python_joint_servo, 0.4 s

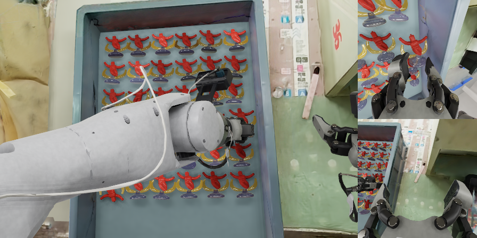R joints -89 -80 92 -127 -76 -2 63, 460 -234 212, 82 14 -55, 15 -99 -4, 121. L joints -16 -88 49 -76 -86 13 -13, 448 -52 94, 15 -42 -90, -2 -91 42, 32. Camera 290 -6 897, 23 10 -97, 1 -99 -11
right.servo_j([-1.553, -1.398, 1.614, -2.221, -1.326, -0.039, 1.100])
right.gripper.move(0.121)
left.servo_j([-0.284, -1.541, 0.858, -1.320, -1.501, 0.231, -0.228])
left.gripper.move(0.032)

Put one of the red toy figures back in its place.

left.servo_j([-0.259, -1.543, 0.861, -1.291, -1.495, 0.221, -0.236])
left.gripper.move(0.027)
